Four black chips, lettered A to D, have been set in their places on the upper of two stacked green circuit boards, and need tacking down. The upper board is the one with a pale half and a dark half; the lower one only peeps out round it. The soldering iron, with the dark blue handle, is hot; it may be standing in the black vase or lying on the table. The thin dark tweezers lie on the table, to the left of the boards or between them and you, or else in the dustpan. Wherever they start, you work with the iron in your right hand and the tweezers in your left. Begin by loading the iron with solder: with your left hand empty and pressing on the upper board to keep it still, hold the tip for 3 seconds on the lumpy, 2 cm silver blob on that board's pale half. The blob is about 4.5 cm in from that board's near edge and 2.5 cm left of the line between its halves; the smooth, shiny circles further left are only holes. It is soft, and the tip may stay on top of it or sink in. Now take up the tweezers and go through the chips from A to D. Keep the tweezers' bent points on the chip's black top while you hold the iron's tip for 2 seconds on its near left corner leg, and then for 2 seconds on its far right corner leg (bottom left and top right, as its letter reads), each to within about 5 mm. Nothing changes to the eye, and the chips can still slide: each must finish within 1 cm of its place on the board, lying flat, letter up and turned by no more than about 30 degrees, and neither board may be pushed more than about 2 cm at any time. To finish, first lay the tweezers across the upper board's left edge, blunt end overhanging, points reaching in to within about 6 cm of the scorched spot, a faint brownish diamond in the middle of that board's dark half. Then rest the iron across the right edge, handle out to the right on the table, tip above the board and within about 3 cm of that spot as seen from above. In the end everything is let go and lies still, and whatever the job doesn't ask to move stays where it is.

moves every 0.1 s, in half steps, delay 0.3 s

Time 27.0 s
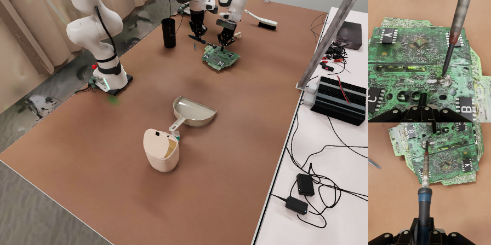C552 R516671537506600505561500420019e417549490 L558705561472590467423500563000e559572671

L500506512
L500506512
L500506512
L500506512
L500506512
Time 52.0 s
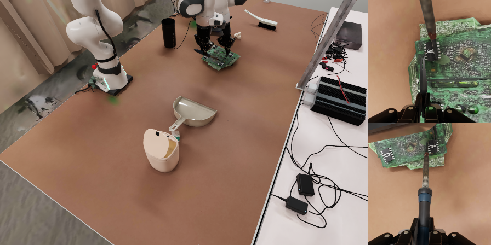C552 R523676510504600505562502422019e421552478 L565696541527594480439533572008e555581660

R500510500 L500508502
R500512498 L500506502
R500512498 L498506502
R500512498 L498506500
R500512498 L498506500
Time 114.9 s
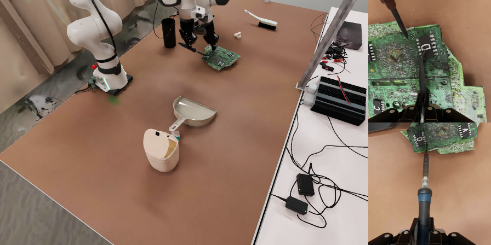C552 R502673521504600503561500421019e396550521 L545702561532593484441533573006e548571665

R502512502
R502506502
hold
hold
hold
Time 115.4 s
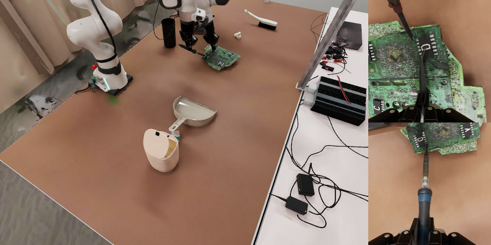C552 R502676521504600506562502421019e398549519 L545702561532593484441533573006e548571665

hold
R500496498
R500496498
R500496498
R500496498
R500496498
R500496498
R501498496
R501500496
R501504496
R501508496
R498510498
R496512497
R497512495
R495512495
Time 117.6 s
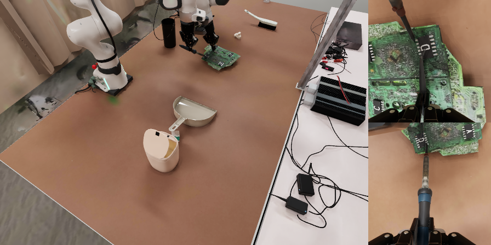C552 R502678521504600504563501422019e399549518 L545702561532593484441533574006e548571665

R499506504
R499504506
R499504506
R499504506
R501504506
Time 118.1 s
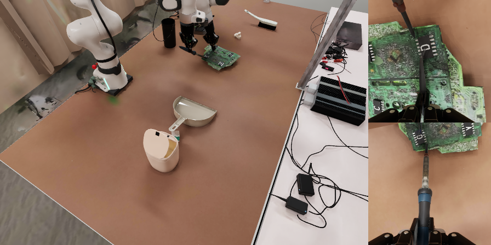C552 R502678521504600504563500422019e399549518 L545702561532593484441533574006e548571665

R501504506
R501502504
hold
hold
hold
hold
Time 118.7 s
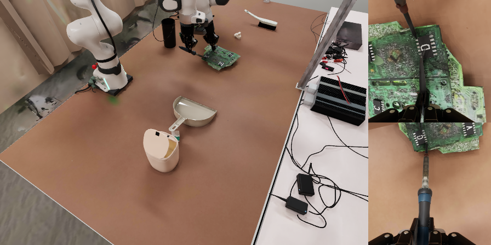C552 R502679521504600505562502421019e400549517 L545702561532593484441533574006e548571665

hold
L500500500
L500502502
hold
L500504500
L502504500
hold
hold
L502504500
L502504500
L502504500
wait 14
R498492498 L500494500
R498484498 L500484500
R500466498 L500466500502498502494
R504450501 L502448500
R504454499503496495490 L510444502502494509494
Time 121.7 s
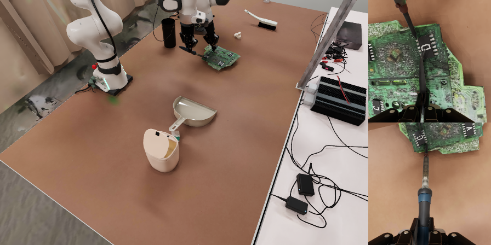C552 R502678521504600505561502421019e400549517 L545702562532593484441533573006e548571666

R505464495508492489490 L517444505504490513494
R503492486515490485490 L529456510506484522494
R498518477522488480490 L538470512509480528494
R498542469525486478490 L543478511510478533494
R497556465527486475490 L546482507509478536494
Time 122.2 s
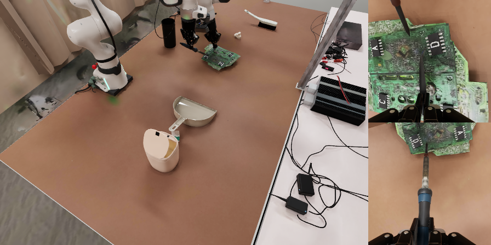C552 R504671518506600506563501422019e396549518 L548698561528595485435531569006e550570668

R500564469527488477490 L541484500507478538494
R505568475531488478490 L535488497506476540494
R508572479531488478490 L524494493507480536494
R512576480531488478490 L516500489507484534494
R512580480531488480490 L501508486505490527494
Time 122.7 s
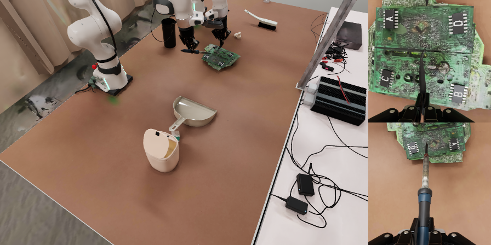C552 R506675510520596520569501428019e397547513 L560696565512599491419515557006e557570672

R512582480528488481490 L489516484504496521494
R516584483528488481490 L481518484503500517494
R521582486528490481490 L477518483504504513494
R529580487528490481490 L479512482502504511494
R534580484528492481490 L481510482500504510494
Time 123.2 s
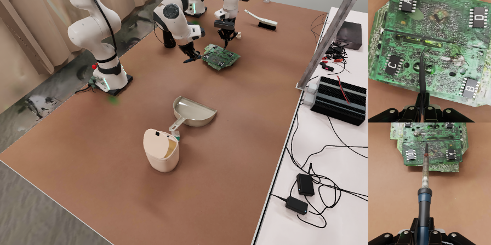C552 R509684504532586540577501436019e408547497 L565700566501600494413504548006e564573673

R535580487528492481490 L484502480500504508494
R535580491530492482490 L485498481500504508494
R527570497525494485490 L488494479499504506494
R520560504522496490490 L488492479499504506494
R510546510515500495490 L488490479499506506494
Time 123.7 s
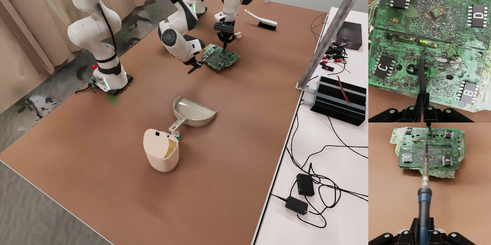C552 R515693499539574554582498443019e420551481 L564702566499600495412502548006e565575672

R501534516511502498490 L488490479499506506494
R494526519508502502490 L487492481499504506494
R488524520505502503490 L488496487
R486524520505502503490 L493498496
R484524519505502503490 L496500501
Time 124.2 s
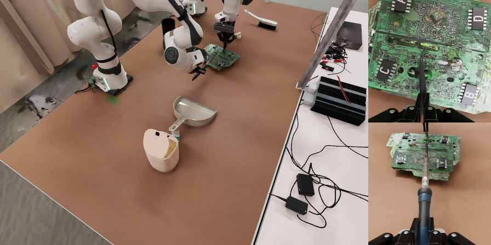C552 R519697498542569559583498444019e426556471 L563701564498600494413502549006e565576671

R484524517 L499500504
R485522515 L501498504
R488516510 L501498504
R493508505
hold
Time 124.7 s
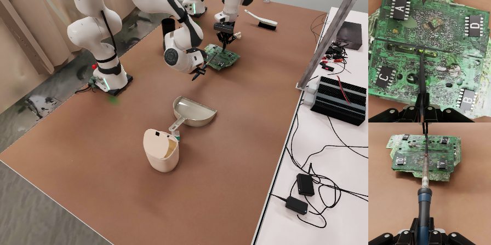C552 R518699499542568560582500443019e427557470 L562702563497600494413500550006e565577671

R498498498
R499496496
R499496496
R499496496
R498496498
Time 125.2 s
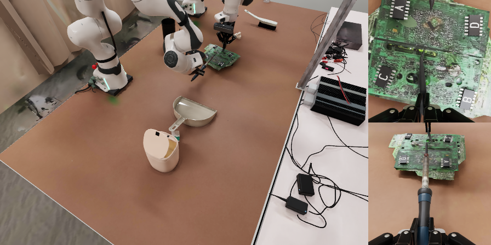C552 R517700500541568561582501443019e429558469 L562702563497600494413500550006e565577671

R498496498
R498496500
R498496500
R498496500
hold
hold
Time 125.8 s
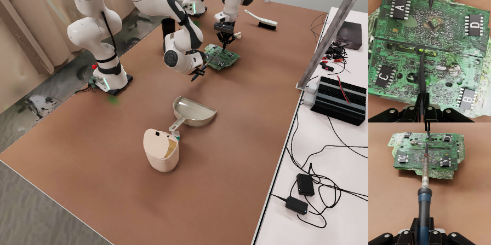C552 R517700500542568560582500443019e428558469 L562701563497600494413500550006e565577671

hold
L499504504
L499506506
L498512508
L500516510
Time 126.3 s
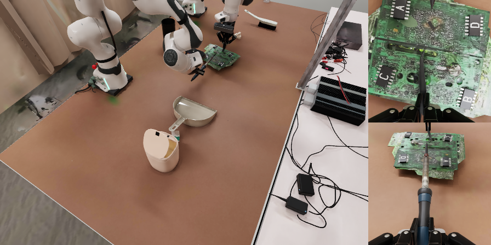C552 R517700500541569560582500443019e428557470 L562701564496600494413500550006e565577671

L500516508
L501516504
L502514502
L502514500
L504514499
L504514499
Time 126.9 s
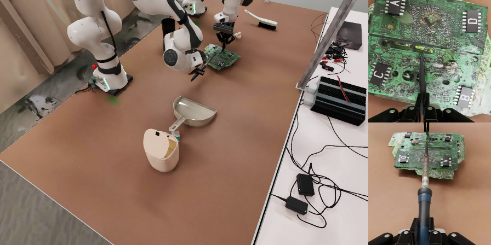C552 R517700500541569560582500443019e428557470 L562703565496600496413499550006e565577671

L505514497
L505512495
L505512495496500497519
L505510495496500497519
L505510495496500497519
